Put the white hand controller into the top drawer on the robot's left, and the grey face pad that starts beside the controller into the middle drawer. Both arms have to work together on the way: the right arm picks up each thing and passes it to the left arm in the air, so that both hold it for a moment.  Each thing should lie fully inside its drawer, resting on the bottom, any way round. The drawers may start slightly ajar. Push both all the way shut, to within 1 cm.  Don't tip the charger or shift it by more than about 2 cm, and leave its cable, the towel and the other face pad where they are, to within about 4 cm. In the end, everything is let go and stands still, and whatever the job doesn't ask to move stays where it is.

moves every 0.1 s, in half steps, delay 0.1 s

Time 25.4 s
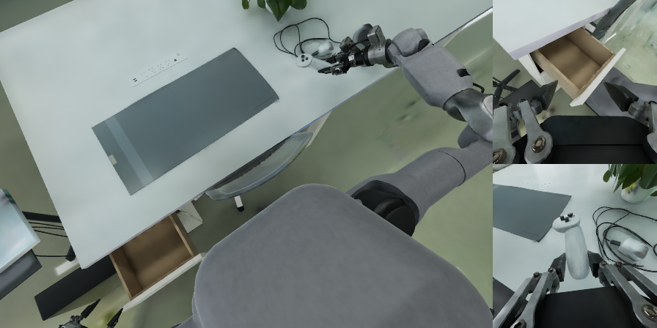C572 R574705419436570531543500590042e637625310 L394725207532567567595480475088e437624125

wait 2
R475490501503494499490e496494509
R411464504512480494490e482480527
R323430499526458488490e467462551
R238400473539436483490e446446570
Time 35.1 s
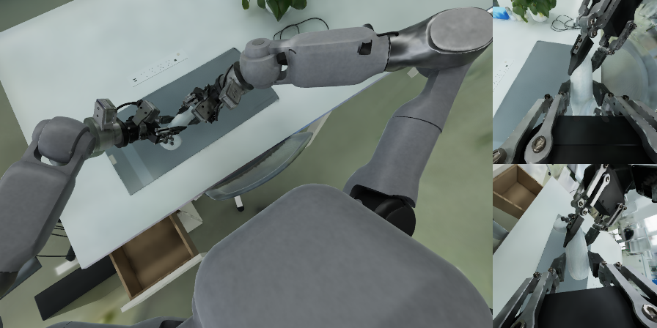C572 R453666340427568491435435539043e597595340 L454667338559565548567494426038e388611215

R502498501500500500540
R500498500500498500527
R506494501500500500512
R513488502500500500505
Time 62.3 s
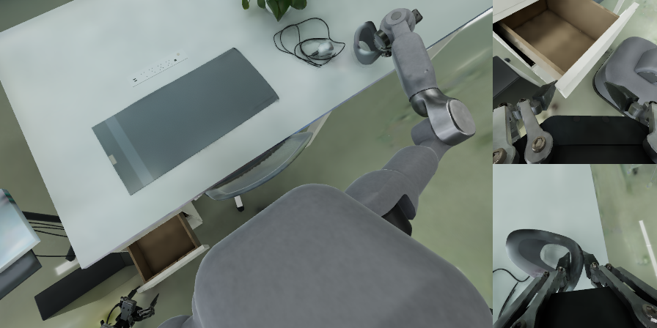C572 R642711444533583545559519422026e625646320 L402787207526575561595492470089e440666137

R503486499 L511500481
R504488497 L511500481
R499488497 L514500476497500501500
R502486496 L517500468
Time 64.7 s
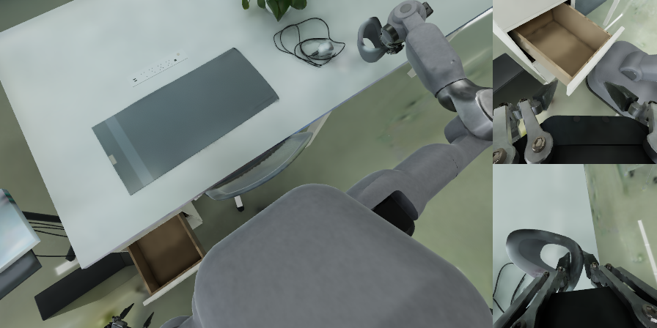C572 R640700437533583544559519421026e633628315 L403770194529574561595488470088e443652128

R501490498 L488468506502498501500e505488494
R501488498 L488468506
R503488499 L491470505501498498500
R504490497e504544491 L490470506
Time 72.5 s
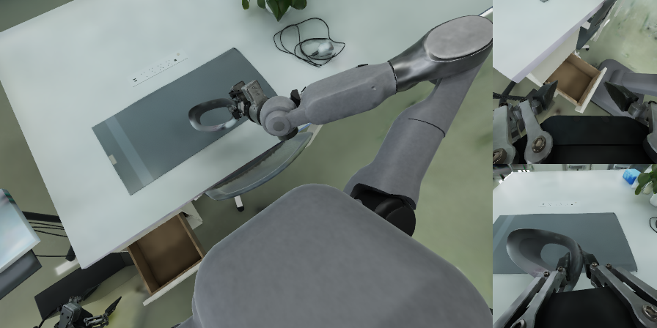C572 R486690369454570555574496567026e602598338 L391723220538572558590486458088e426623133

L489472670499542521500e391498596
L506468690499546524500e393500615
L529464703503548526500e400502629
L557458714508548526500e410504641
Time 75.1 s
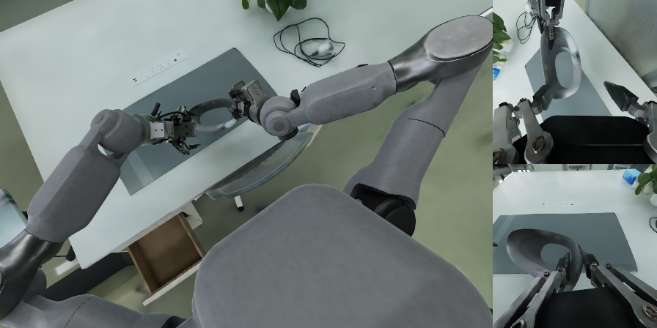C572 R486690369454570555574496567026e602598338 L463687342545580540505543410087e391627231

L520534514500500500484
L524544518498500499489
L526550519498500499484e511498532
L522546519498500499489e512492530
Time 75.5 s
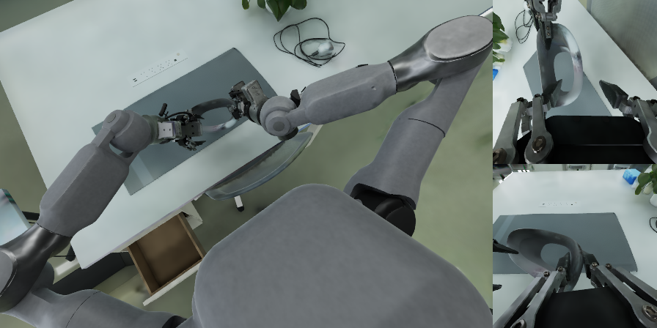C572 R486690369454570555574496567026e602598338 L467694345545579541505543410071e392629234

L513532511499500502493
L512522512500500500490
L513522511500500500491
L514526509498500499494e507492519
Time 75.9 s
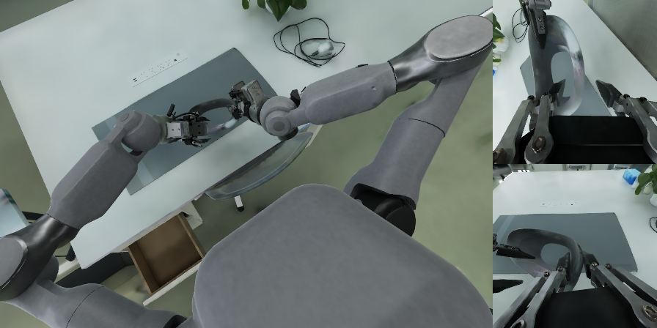C572 R486690369454570555574496567026e602598338 L470699348545579541505543410059e394628239

L510520507e506484516
L505514507
L505508504
L505508503
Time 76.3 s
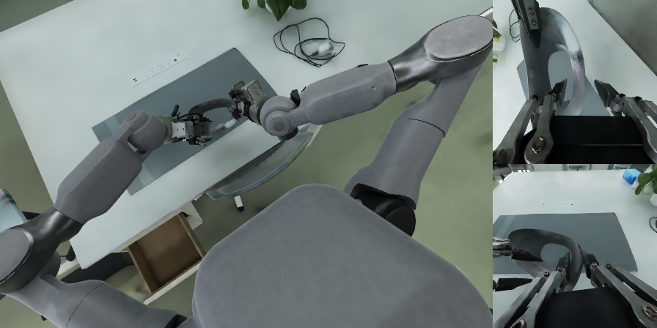C572 R486690369454570555574496567026e602598338 L472703350545580540506543410055e395627241

L505510503
L507512503e504486511
L509512504e506484512
L505510503
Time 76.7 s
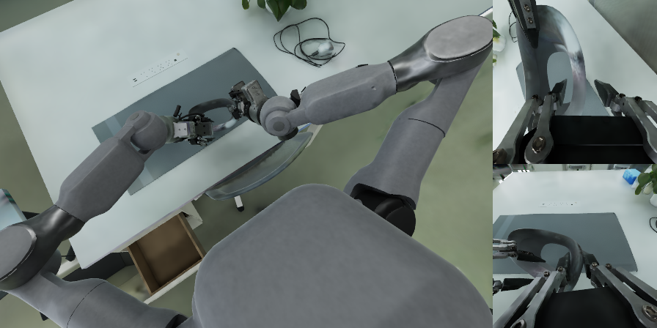C572 R486690369454570555574496567026e602598338 L473704351545579540506543410055e396627243

L504506502500500500460
L502502501500500500460
L503502499500500500460
L504502497500500500472
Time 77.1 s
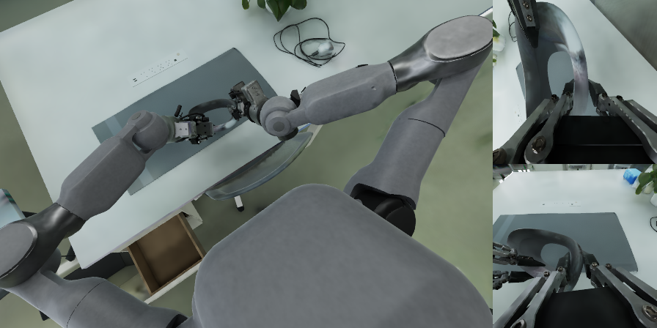C572 R486690368454570554574496567026e602598338 L473705351545579541506543410026e396626243

L504502497500500500476
L504502497500500500476
L502502496500500500476
hold
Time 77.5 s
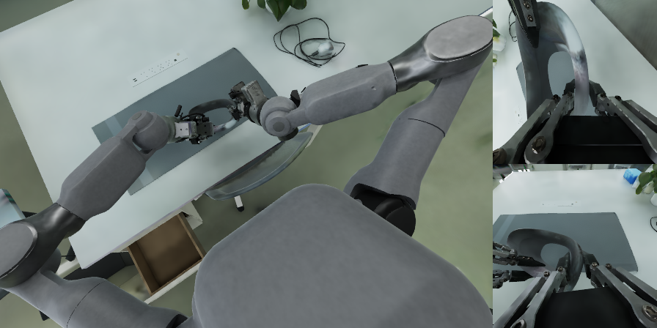C572 R486690368454570554574496568025e602598338 L473705351545579541506543410025e396626243

hold
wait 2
R501498503500500500524
R501498503500500500524
R501498503502500501522
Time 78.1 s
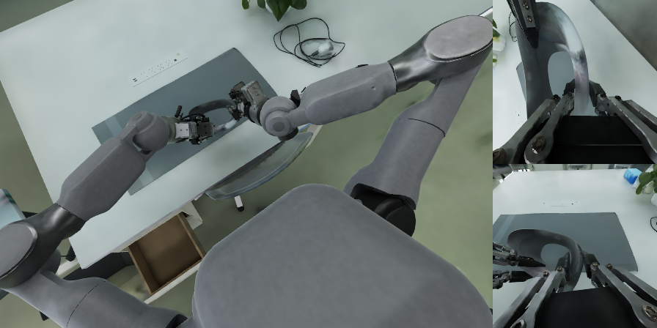C572 R486690369454570554574496567034e602598338 L473705350545580541506543410025e396626243

R501502494500500500508 L497496507
R507498486 L496494509
R511490483 L497494507
R513480482 L498496504
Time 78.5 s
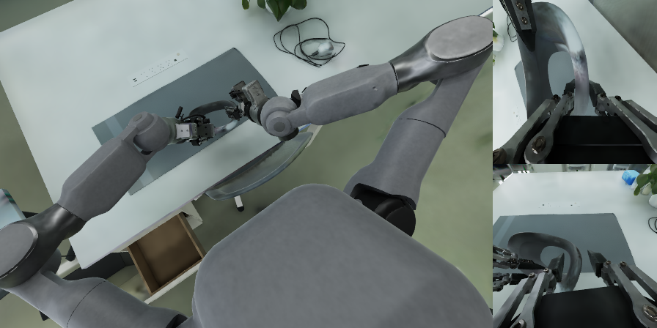C572 R487689368454570555574496567048e603598338 L473706350545580540506543410025e396626243

R513478482
R509482486
R506480487
R507476486
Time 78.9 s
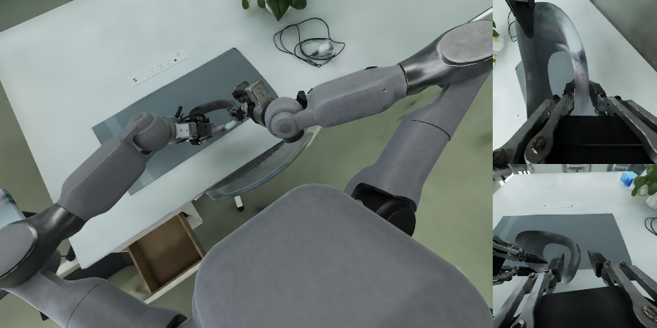C572 R489686366454570555574496567048e607598336 L473705351545580541506543410025e396626243

R503478488
R503478488
R504476487
R503478488
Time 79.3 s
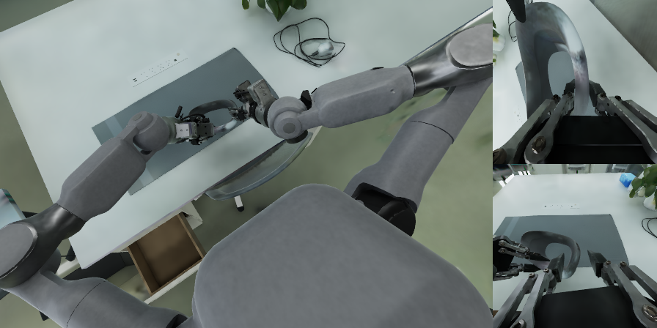C572 R490682363454570555574496567048e610598334 L473705351545579541506543410025e396626243

R503478488
R506478487
R502484492
R499492497
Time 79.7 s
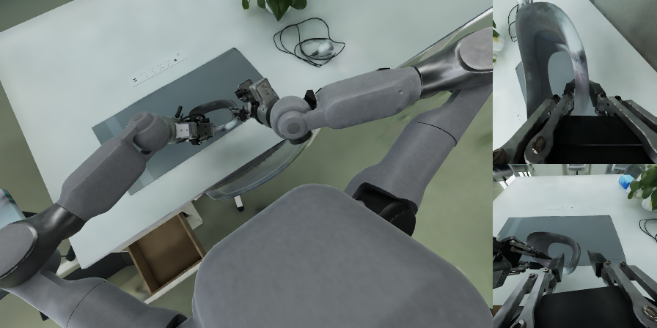C572 R491678361454570555574496567048e612598333 L473705351545579541506543410025e396626243

hold
hold
L493502497e499498497
L470504488498498504490e493496483
L439510470496496505490e483492463
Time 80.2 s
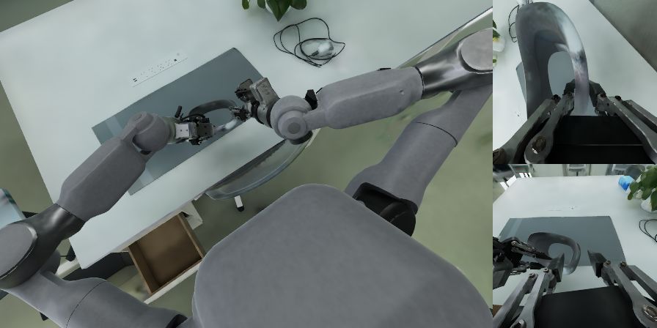C572 R491678361454570555574496567048e612598332 L472705350545580541506543410025e395625242

L409512454494494508490e476488439
L385516435491490509490e470484419
L372516416491488509490e470482401
L360518395489488508490e472482382
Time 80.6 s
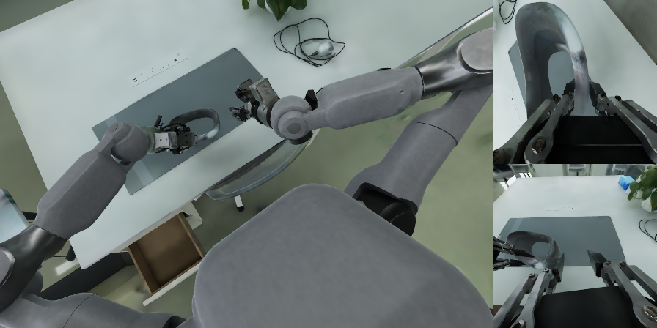C572 R491677361454570555574496567048e612598332 L453707340538583540509539409025e391623229

L359518374488488507490e479484368
L362516358488486507490e490486355
L374516343486484506490e501488345
L393514331485482504490e517494341
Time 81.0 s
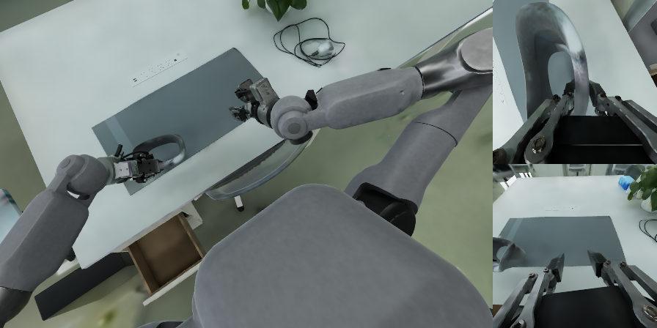C572 R491677361454570555574496567048e612598332 L424711314530588536516532407025e388620201

L412514324486482502490e532500338
L434516319487482498490e549506339
L459516323489484495490e564512344
L482518329490484493490e578520353
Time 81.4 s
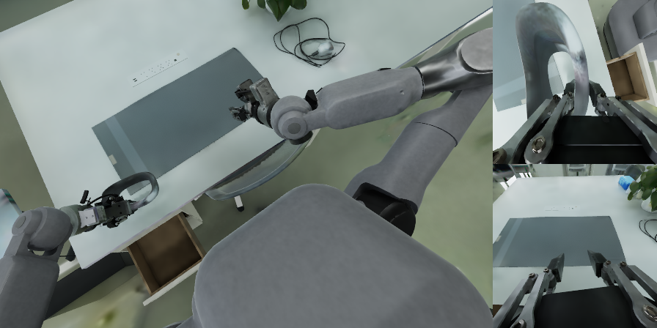C572 R491677361454570555574496567048e612598332 L406713279525592531528524407025e395621169

L503518342493484492490e589526367
L523518356493484492490e596528380
L539518374494486490490e601536398
L550514397497490488490e599540415
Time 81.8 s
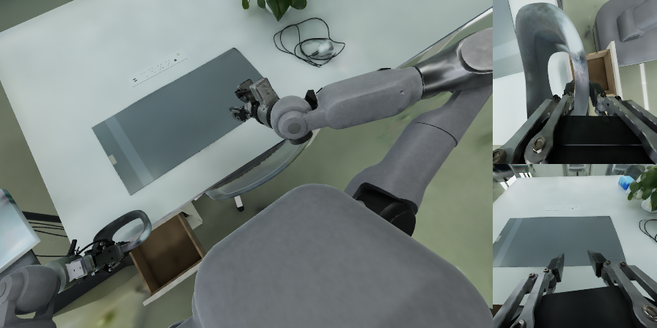C572 R491677361454570555574496567048e612598332 L407717247526592528540517410025e413626143

L553514414499490488490e597538429
L552512430500490491490e592534442
L550510447502492492490e582530455
L543508461502494492490e567524468
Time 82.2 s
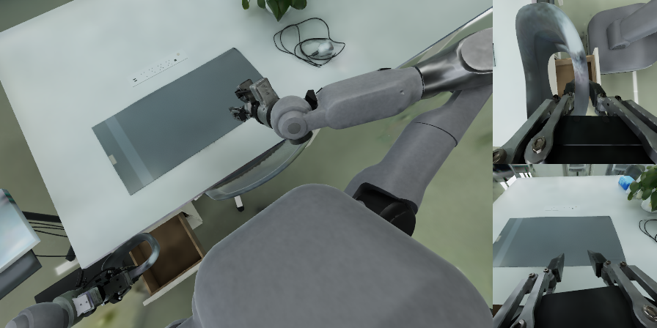C572 R491677361454570555574496567048e612598332 L416719231531590530547513413025e431633129

L533506474501496494490e550518480
L520504485e530512488
L510502494e513504495
L504502497
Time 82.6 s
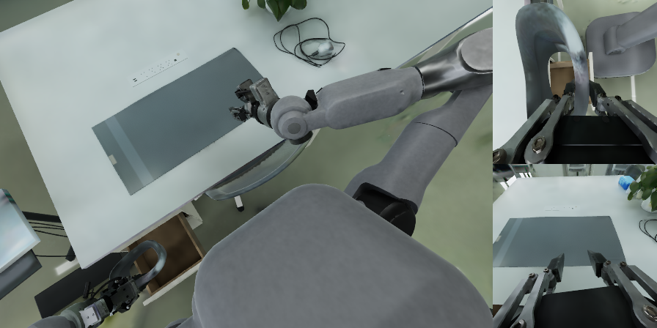C572 R491677361454570555574496567048e612598332 L422720226533589532550512414025e440636125

L502502496
L502502496
L502502496
L502502496
L502502496
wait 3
L496506500e503504499
L482518500502496501490e504514500
L462536500504490502490e510528503
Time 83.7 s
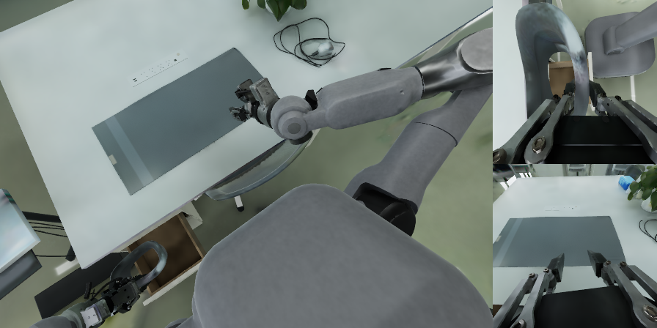C572 R491677361454570555574496567048e612598332 L421721226533589531550512414025e441638125

L447558494505484503490e513544504
L441578494505482503490e514558509
L443598495504482502490e510570516
L450614498503484499490e506580525
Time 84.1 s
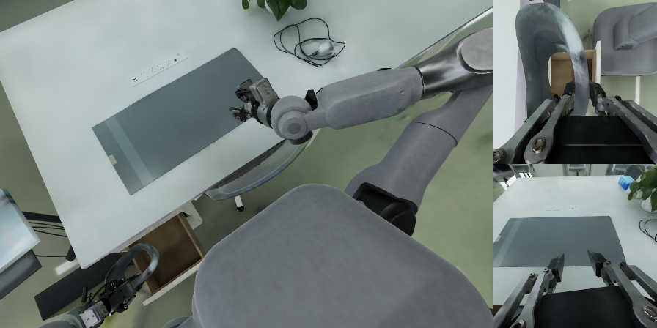C572 R491677361454570555574496567048e612598332 L411734224527589537557516420025e443646127

L462628504504488497490e503586535
L477640511502492496490e500588542
L494646522500496496490e494588550
L509644531498502495490e489586559
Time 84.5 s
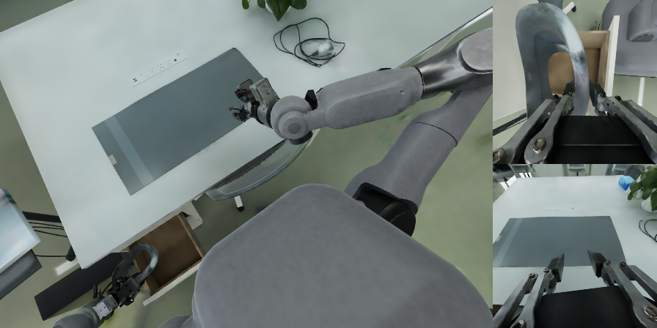C572 R491677361454570555574496567048e612598332 L405761225525588539562516424025e444663134

L521636539497506496490e487580565
L527624546499510497490e483570567
L533610547499514497490e481560566
L528592543496516498490e478550563
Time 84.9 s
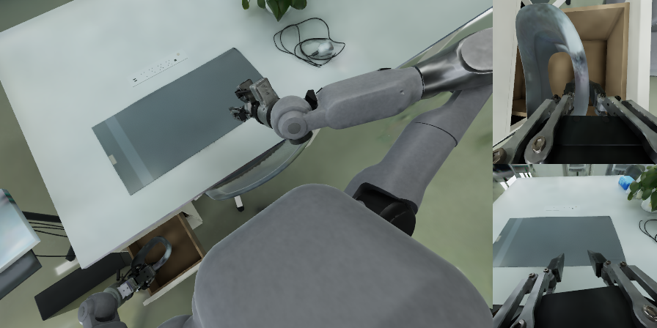C572 R491677361454570555574496567048e612598332 L410787232529589536558514420025e441678145

L524572538496514498490e480540555
L514550531499510502490e484528543
L507530519499506502490e490514526
L503512508e494506513
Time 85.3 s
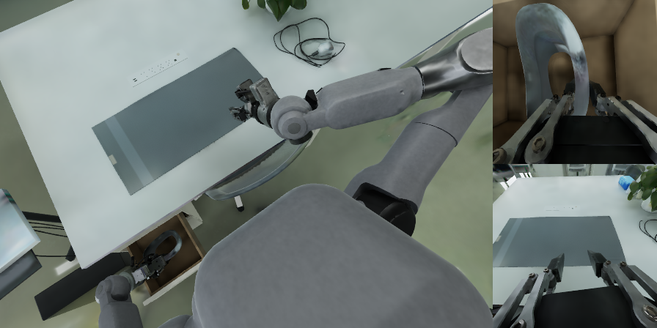C572 R491677361454570555574496567048e612598332 L414800238532589532550512414025e438685155

L497502505
L496500503
L496500503
hold
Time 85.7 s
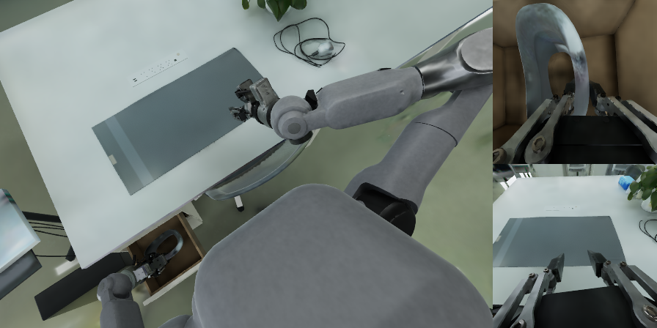C572 R491677361454570555574496567048e612598332 L415801239533589531550512414025e438686156

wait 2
L500504500
L500510500
L500520500
L500526500
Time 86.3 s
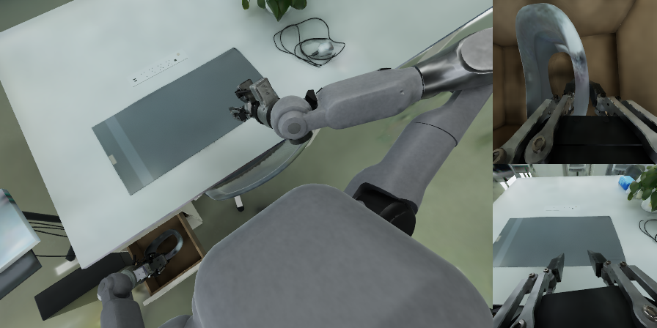C572 R491677361454570555574496567048e612598332 L414803239532589532550512414025e438686157

L500522500
L501516498
L498508499500500500514
L500504500500500500514
